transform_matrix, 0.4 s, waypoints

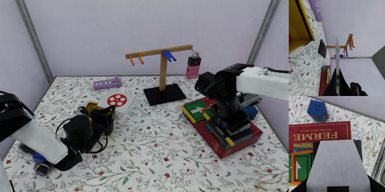R 280 -299 132, 20 -40 -89, -92 -40 -2, 70. L 339 136 150, 93 -37 -1, 1 0 100, 5. Camera -166 0 647, 76 2 -65, 1 -100 -1
right matrix: 0.346 -0.917 0.197 0.280 -0.824 -0.397 -0.403 -0.299 0.448 -0.023 -0.894 0.132; gripper: 0.070
left matrix: 0.372 0.008 0.928 0.339 0.928 0.001 -0.372 0.136 -0.004 1.000 -0.008 0.150; gripper: 0.005

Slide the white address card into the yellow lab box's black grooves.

right matrix: 0.347 -0.916 0.200 0.280 -0.827 -0.400 -0.395 -0.297 0.442 -0.028 -0.897 0.120; gripper: 0.056
left matrix: 0.372 0.008 0.928 0.339 0.928 0.001 -0.372 0.134 -0.004 1.000 -0.008 0.150; gripper: 0.000
